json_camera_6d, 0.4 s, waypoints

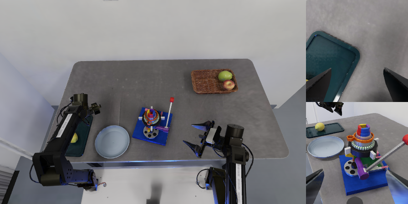R 166 143 781, -82 -21 54, 49 -74 45, 83. L -369 58 966, -24 4 97, 90 -36 24, 70. Camera 986, -3 -53 -85
{"right": {"position": [0.166, 0.143, 0.781], "rotation": [-0.306, -0.635, -0.709, 0.492, -0.743, 0.454], "gripper": 0.083}, "left": {"position": [-0.369, 0.058, 0.966], "rotation": [-0.360, -0.932, -0.050, 0.902, -0.361, 0.237], "gripper": 0.070}}

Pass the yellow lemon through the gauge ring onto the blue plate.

{"right": {"position": [0.166, 0.143, 0.781], "rotation": [-0.306, -0.636, -0.709, 0.493, -0.743, 0.453], "gripper": 0.084}, "left": {"position": [-0.457, 0.197, 0.967], "rotation": [-0.594, -0.802, -0.066, 0.741, -0.577, 0.344], "gripper": 0.071}}
